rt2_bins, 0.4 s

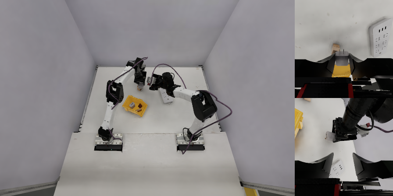R 428 -28 174, 56 73 -39, 74 -23 64, 71. L 469 70 90, 25 -25 -93, -21 -96 20, 48. Camera -184 18 974, 49 0 -87, 0 -100 0

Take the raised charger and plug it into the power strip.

0 128 128 128 128 128 128 61 126 122 131 100 144 176 243
